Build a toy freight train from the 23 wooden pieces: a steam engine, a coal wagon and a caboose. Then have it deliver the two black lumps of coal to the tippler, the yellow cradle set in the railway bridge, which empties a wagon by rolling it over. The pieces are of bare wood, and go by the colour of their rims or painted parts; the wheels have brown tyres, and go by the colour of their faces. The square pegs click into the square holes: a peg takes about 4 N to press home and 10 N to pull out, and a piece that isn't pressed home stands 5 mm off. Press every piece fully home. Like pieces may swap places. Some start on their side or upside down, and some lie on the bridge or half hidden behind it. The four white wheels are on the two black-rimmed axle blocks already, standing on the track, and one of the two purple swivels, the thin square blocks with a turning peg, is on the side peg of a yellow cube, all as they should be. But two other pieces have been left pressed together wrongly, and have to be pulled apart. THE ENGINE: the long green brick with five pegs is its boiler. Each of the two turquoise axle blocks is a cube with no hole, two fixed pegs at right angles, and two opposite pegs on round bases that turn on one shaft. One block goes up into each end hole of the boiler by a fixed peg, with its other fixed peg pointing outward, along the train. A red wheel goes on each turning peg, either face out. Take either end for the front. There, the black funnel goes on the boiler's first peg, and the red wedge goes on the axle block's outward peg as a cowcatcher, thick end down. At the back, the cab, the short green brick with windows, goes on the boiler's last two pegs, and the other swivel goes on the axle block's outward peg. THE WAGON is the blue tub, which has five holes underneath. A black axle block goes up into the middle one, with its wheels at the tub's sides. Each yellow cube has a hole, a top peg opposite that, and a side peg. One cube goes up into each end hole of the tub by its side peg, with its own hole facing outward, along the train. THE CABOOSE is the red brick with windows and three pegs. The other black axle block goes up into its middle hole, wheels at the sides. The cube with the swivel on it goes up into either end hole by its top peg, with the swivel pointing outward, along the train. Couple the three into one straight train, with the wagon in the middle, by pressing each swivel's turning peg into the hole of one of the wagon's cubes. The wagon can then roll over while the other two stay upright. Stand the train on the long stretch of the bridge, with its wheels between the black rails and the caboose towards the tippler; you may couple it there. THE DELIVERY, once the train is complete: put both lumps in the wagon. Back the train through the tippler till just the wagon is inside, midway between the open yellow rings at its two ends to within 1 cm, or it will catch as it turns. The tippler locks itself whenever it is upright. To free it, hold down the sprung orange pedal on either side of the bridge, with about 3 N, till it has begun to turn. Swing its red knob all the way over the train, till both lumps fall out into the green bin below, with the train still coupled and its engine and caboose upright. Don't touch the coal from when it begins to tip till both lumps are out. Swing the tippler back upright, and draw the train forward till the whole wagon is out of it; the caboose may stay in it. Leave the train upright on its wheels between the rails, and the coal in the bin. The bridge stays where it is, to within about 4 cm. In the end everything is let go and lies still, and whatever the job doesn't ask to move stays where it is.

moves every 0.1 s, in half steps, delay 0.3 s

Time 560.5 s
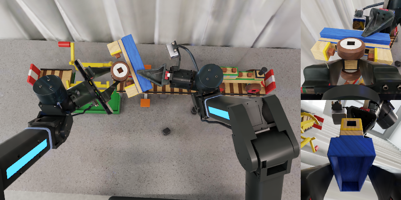C571 R489642321401493512502408461052 L477641320575522563555533423031

R500500500500500500490 L512494490502502499490
L511494485502504499490
R500500503497502500490 L516492482502508499490
L513494484502508499490
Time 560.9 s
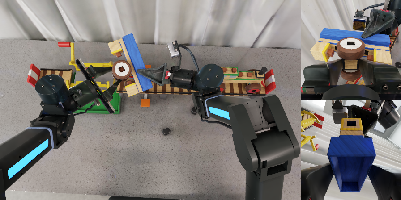C571 R489642322401493513502408461052 L478641320575522563555533423031

R501504504 L510496484502508499490
R501506504 L513498484502508499490
R501506507 L517496486502510499490
R501504507 L516498492505516496490
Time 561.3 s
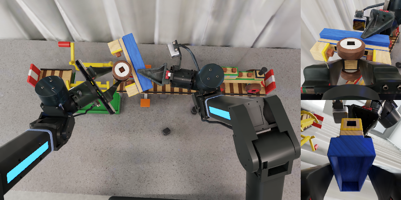C571 R489642321401493512502408460052 L478640319574522564556533424031

R499504506 L515498493505524493490
R498504504 L513498497508536491490
R496502498500500500490 L508500501509542490490
R492502491500496500490 L510500500511536491490
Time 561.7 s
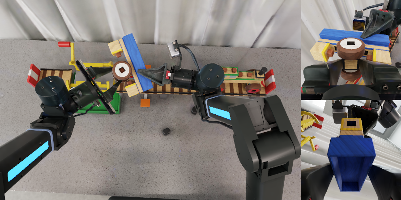C571 R489642321401493512502408461052 L478641319574521563556533424031

R489504483500492500490 L512500498508526494490
R482504476500486497490 L517496496504520492490
R475506464500482497490 L525496492500516487490
R469508453499476496490 L528494490498510491490
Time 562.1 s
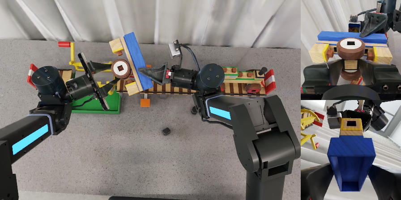C571 R490642322401492515501408461052 L478641322586514549542534416031

R465508446499472496490 L530490486500506497490
R460510440499468496490 L533490483500504500490
R460512437499468496490 L533492483
R458514431499466496490 L534494482505510506490
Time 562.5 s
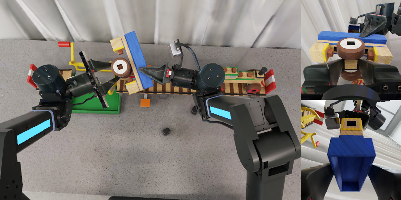C571 R490642323402492516501408461052 L478641323588510546541531414031

R454516426498464494490 L537492482509514511490
R452516423498460494490 L539492481513516513490
R452516423498460494490 L539492481513516510490
R452516423498460494490 L538494484511520504490
